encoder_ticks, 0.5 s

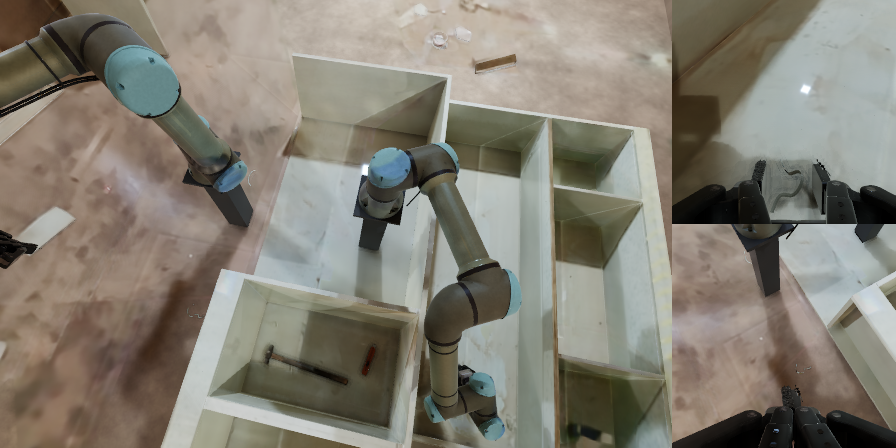R joints 55 -82 78 -71 -92 -4, 465 -477 790, -23 13 -97, 50 87 0, 0. L joints 117 -2 52 -102 -89 1, 456 695 64, -57 -26 -78, -43 90 1, 40. Camera 574 270 1586, -37 -8 -93, -21 98 0
2675,1119,2931,1238,1001,2001,0,3383,2027,2643,885,1036,2063,40

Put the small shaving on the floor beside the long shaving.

2675,1119,2931,1238,1001,2001,0,3383,2030,2640,884,1036,2063,41
